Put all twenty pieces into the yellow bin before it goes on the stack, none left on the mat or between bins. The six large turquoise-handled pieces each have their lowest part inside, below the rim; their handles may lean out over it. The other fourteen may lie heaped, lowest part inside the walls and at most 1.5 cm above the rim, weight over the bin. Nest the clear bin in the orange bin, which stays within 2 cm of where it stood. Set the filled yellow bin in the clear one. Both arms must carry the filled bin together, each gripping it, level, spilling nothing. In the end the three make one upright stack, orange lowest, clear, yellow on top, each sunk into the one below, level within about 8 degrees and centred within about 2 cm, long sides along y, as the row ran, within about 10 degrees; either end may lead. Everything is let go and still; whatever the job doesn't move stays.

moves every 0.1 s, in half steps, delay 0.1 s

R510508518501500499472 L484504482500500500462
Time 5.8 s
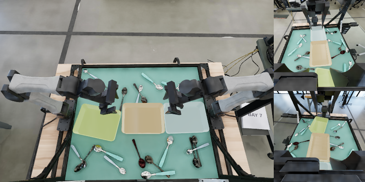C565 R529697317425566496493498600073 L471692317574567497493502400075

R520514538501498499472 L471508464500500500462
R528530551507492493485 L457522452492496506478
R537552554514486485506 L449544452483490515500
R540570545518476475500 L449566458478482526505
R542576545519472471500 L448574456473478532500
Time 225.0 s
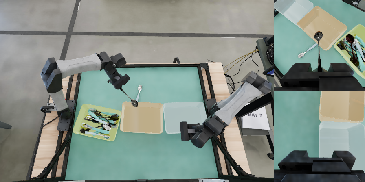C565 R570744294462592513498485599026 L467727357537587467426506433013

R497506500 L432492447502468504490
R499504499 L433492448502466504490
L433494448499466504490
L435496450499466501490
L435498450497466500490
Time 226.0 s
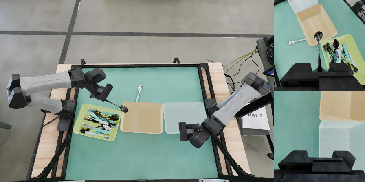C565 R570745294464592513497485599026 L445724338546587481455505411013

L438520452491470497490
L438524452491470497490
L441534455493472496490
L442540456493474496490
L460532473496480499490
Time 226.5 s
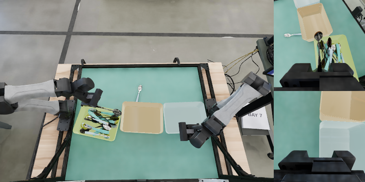C565 R570745294464592513497485599026 L432728327552584486470502405013

L468538481496482502490
L473542482497486500490
L468548481497488500490
L477536489499492499490
L484534493500494500490
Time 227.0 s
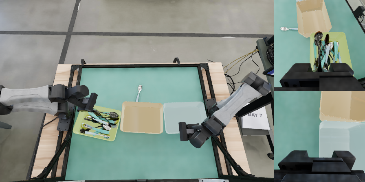C565 R570745294464592513497485599026 L428732324553584487477500403013

L489534495
L487536496
L487534496
L489532498
L489532495
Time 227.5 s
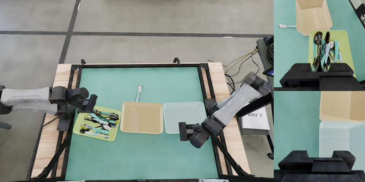C565 R570745294464592513497485599026 L427737323553584488478500402013

L487532496
L489528498
L490522499
L493518499
L493516499
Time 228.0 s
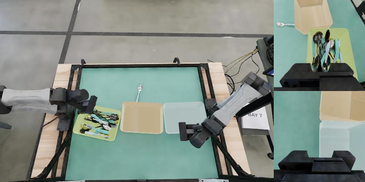C565 R570745294464592513497485599026 L426739322553584488478500402013

L491516497
L491516497
L493514499
L497508500
hold
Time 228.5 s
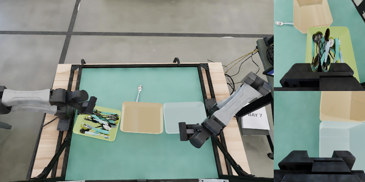C565 R570745294464592513497485599026 L425741322553584488479500402013

hold
hold
R500500500500500500474 L500500500500500500524
R500500500500500500474 L500500500500500500524
R500500500500500500489 L500500500500500500522
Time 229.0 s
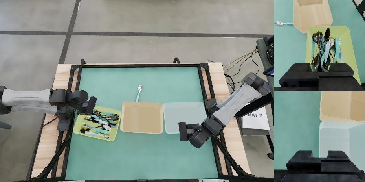C565 R570745294464592513497485599000 L425741322553584489479500402036

hold
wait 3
L511474505499496501500
L523446511497494503500
L533424515497492500500
L553424522496484499500
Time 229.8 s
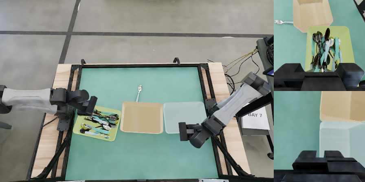C565 R570745294464592513497485599001 L427736323550586489480499402037

L560438526494476503500
L563454529492468506500
L568464533490462507500
R500488500 L569470538490456507500
R501476501 L575472540490452507500
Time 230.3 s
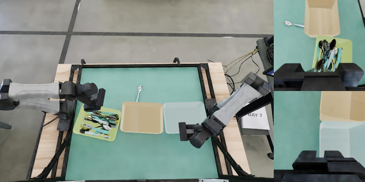C565 R570745294464592513497485599001 L437731327545589492498493400037

R497466500 L573478539490450507500
R494460500 L573484539492448509500
R493458499 L571486539493448507500
R496456499 L571488539493446507500
R497466500 L569490540495446506500
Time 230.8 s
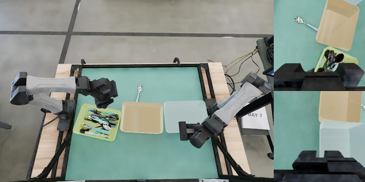C565 R569739294465593514498484599001 L448730332537593499525489404037

R499478499 L569492540495444506500
R501488501 L565494539496444507500
R503490503 L563494541495444509500
R503490503 L563496541496444507500
R503490503 L565498542497444506500
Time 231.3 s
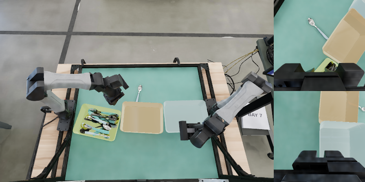C565 R569737294465593514498485599001 L461732338528596507557489419037

R501492501 L566500540497444506500
R500494500 L568502542499442507500
L571504545500442506500
L569506546500442506500
L569510546502446504500
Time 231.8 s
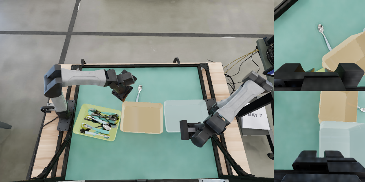C565 R569736294464592513497485599001 L472734343518598513581494441037

L571512547503448503500
L569516546503452503500
L569518546503454503500
L548512537503466500500
L544514535501472499500
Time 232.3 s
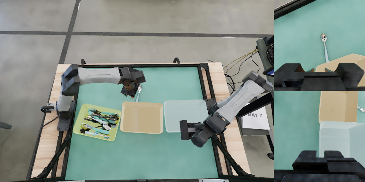C565 R569736294464592513497485599001 L483737348510598518593498463037

L539512534501478499500
L544516535501480499500
L526514527501486501500
L523514525501490501500
L522512523501494499500
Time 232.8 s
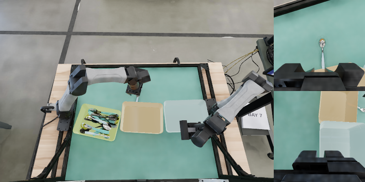C565 R569736294464592513497485599001 L490741351507598520596498473037

L523512525
L521512525
L525512526
L525512526
L523512525
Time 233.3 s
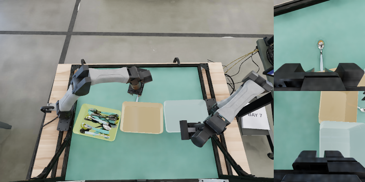C565 R569736294464592513497485599001 L493743352507598520596498473037

L518508522
L513506521
L509504520
L509502520
L508504518
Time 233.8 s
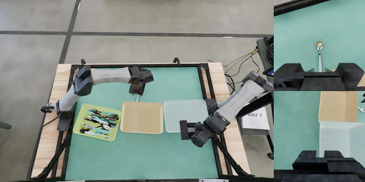C565 R569736294464592513497485599001 L494743353508598520596498474037

L508504518
L503504514
L502502510
hold
hold
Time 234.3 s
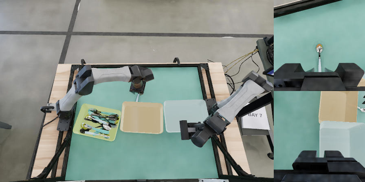C565 R569736294464592513497485599001 L495744355508598521597497475037

hold
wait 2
R497478500 L502518504500500503500
R493454502 L506534508
R486434498 L506550511499500504500
R483430495 L506554514
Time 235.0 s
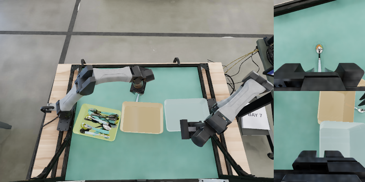C565 R569729294465593514498484599001 L495748356506598520597499476037

R472440495 L505542513500500503500
R460450498 L503530508
R445472500 L504520504
R438494499504496496500 L507512504
R435512502505496494500 L503508503
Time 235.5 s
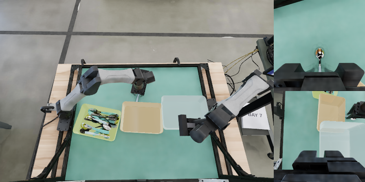C565 R560718294462592512500487599001 L496755357504598520597501476037

R431514498504496496500 L503504503
R428512498 L501504501
R426510497503498497500 L501504501
R426512497 L500504503
R426512497501500496500 L499504501
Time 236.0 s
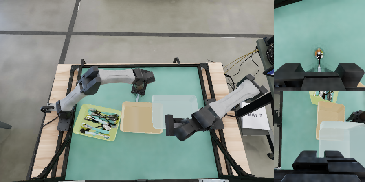C565 R545718294463592514502486599001 L496755357505598520597500476037

R426514497 L497504500
R426514497501500496500 L496504499
R426514497501500496500 L496504499
R428516498503502494500 L496504499
R429518499503502494500 L496504499
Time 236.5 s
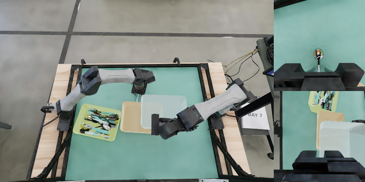C565 R529717294463592514505487599001 L497755358505598520597500476037

R429520499503502494500 L496504499
R429522499503500494500 L496504499
R431524501503500494500 L496504499
R432528499503500494500 L496502499
R436530501503498494500
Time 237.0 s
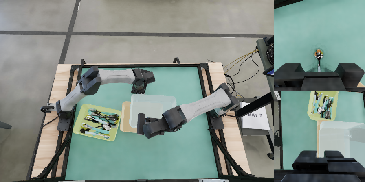C565 R514717294463592515508487599001 L496755357505598520597500476037

R455530499503498494500
R463530498504498493500
R467528500503498491500
R463528498503498494500
R469532501503498494500
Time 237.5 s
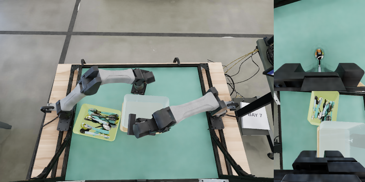C565 R505717294463592515508487599001 L496755357505598520597501476037

R477532501503498494500
R487536499501498493500
R494540500503498491500
R497546500503498491500
R497550500503498494500
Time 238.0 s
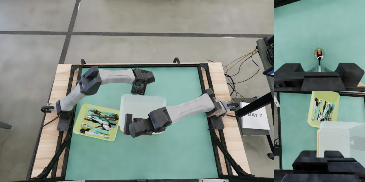C565 R503718294463592515508487599001 L496755357504598520597501476037

R499548499504498493500
R509546503505498489500
R509538503504498490500
R509538503504498490500
R509538503504498490500
R509538503504498490500
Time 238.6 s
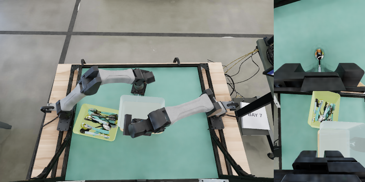C565 R502720294462591515507487599001 L496755357504598520597501476037

R504532501503498491500
R501526501503498494500
R500518500
R500508500
hold
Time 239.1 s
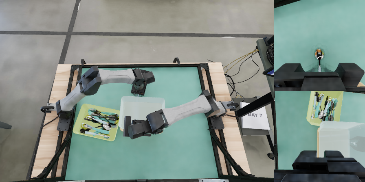C565 R503724294466593516506485599001 L496756357504598520597501476037

hold
hold
R500504494 L501502501500500500463
R500510489 L501504501500500500463
R501516490 L501504501500500500479
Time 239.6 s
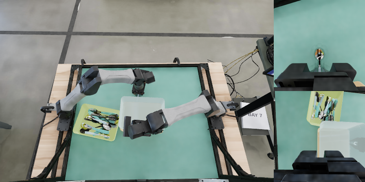C565 R502725294465592516506486599001 L496755358505598520597500476007

R504520493 L500504500499500501494
R504520496 L500504500499500501494
R506518497 L500504500499500501494
R504520496 L499484513
R504524496 L499462524
